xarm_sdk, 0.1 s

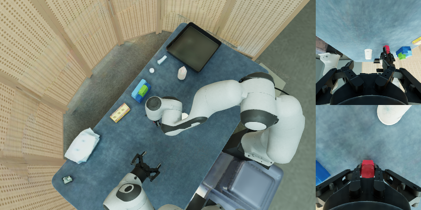R 571 -34 43, 0 -1 -100, -84 55 -1, 30. L 445 170 173, -6 -81 -58, 100 -7 0, 85. Camera 398 184 1262, 16 -24 -96, -82 -57 0
right.set_servo_cartesian([570.7, -34.0, 43.0, -179.6, -0.4, -123.3])
right.set_gripper_position(301)
left.set_servo_cartesian([444.9, 170.3, 172.8, 179.9, 54.7, 85.6])
left.set_gripper_position(848)

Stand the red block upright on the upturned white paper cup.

right.set_servo_cartesian([548.8, -45.2, 118.4, -179.9, 0.0, -123.3])
right.set_gripper_position(1)
left.set_gripper_position(847)
